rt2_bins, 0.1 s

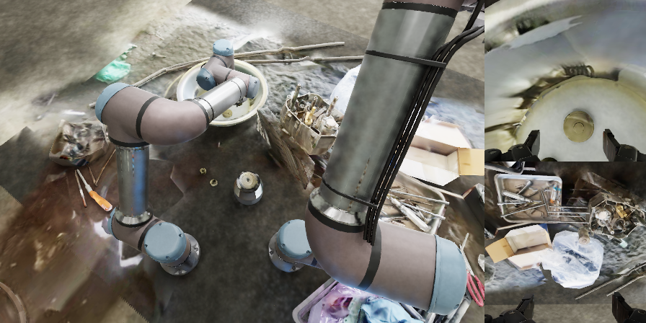R 274 -473 708, 39 -27 -88, 59 81 2, 87. L 651 14 89, 0 -1 -100, 13 99 -1, 72. Camera -183 -49 1037, 48 1 -87, -2 -100 -2

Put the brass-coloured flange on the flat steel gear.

0 128 128 128 128 128 128 1 128 128 126 128 128 128 48
